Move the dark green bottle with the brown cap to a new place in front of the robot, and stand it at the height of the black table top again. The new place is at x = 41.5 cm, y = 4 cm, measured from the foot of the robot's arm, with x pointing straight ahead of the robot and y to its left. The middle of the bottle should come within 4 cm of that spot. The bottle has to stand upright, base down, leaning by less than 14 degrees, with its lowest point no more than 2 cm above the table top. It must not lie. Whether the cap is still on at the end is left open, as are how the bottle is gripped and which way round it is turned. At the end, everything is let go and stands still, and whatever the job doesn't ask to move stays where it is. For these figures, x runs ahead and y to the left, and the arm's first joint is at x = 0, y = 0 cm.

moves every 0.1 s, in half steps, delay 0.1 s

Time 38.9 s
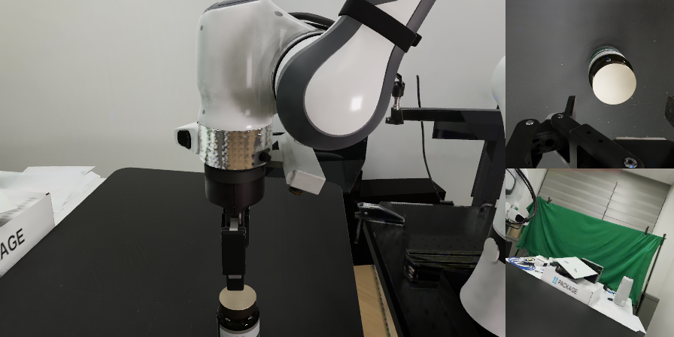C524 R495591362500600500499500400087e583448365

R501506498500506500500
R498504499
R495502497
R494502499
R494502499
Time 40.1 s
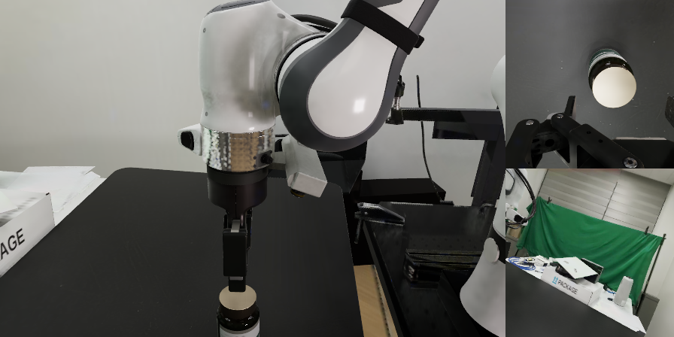C524 R496591362500600500497500400087e583448365

hold
hold
hold
hold
hold
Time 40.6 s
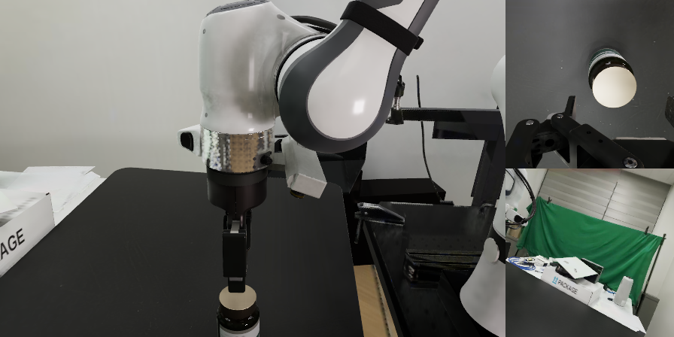C524 R495591362500600500497500400087e583448365

hold
hold
hold
hold
hold
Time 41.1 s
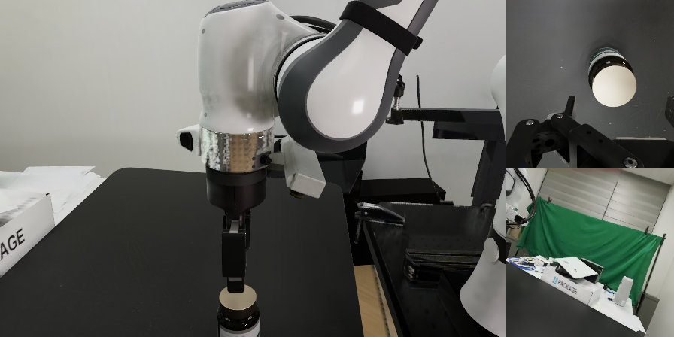C524 R495591362500600500497500400087e582448365

hold
hold
hold
hold
hold
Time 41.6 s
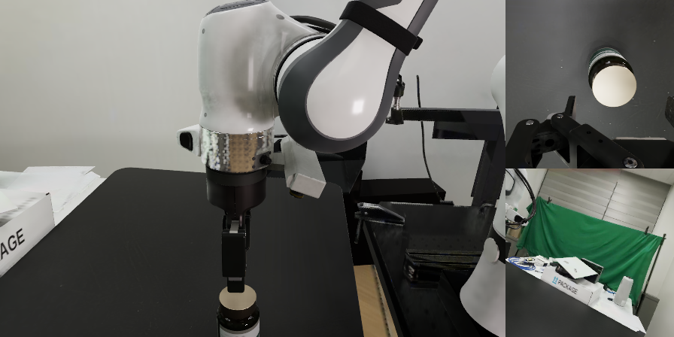C524 R495591362500600500497500400087e582448365

done
